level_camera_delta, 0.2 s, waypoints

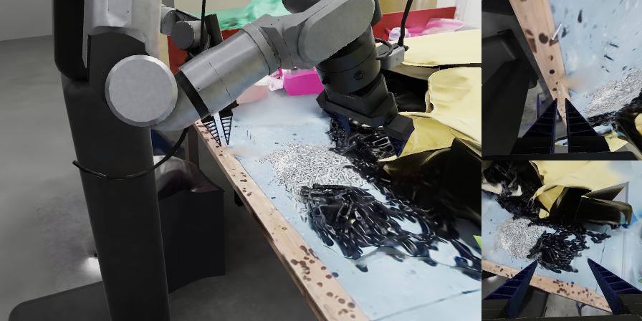R 228 341 670, 45 81 36, 62 0 -78, 103. L -45 520 1010, 24 94 -25, 96 -19 22, 17. Camera 556, 0 50 87, 100 0 0

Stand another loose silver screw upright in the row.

L500504501493493506501
